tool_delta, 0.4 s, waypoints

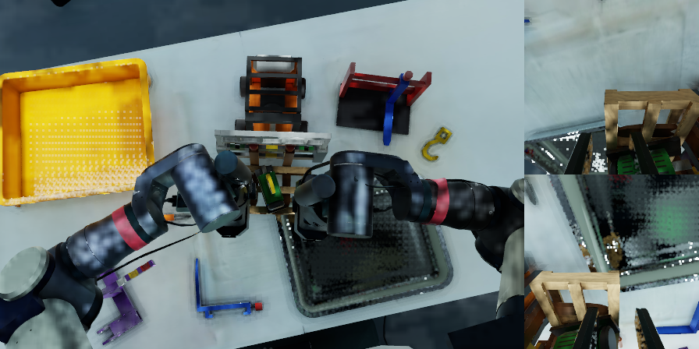R 84 870 110, -19 98 2, -4 1 -100, 35. L -46 872 117, 18 98 0, 4 -1 100, 35. Camera 992, 0 98 21, 100 0 0

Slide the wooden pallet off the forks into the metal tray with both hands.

R492495550501498499499 L500501546499498500499
